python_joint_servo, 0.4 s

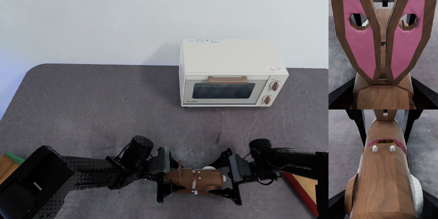R joints -1 104 46 -30 -60 -90, 275 -159 27, 2 87 -49, 100 -2 0, 74. L joints -39 115 55 19 44 33, 280 -67 30, -2 -87 -49, -100 2 0, 62. Camera 3 -5 739, 62 -1 -79, -1 -100 1
right.servo_j([-0.019, 1.812, 0.810, -0.523, -1.039, -1.564])
right.gripper.move(0.074)
left.servo_j([-0.672, 2.001, 0.953, 0.330, 0.775, 0.582])
left.gripper.move(0.062)

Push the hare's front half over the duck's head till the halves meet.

right.servo_j([-0.018, 1.810, 0.811, -0.525, -1.026, -1.563])
right.gripper.move(0.034)
left.servo_j([-0.695, 2.023, 0.979, 0.341, 0.761, 0.573])
left.gripper.move(0.020)
